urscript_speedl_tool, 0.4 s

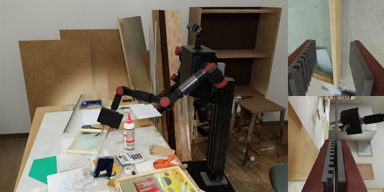R 84 757 1822, -50 0 -87, 0 -100 -1, 2. L -246 775 1431, -36 92 -15, 93 35 -10, 26. Camera 849, 0 34 94, 100 0 0

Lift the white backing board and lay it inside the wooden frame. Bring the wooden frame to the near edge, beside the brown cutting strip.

speedl(in_tool([0.000, 0.000, 0.000, 0.00, 0.00, 0.00]), a=5) # right
rq_move(255) # right
speedl(in_tool([-0.004, 0.002, 0.014, -0.06, 0.05, 0.01]), a=5) # left
rq_move(160) # left
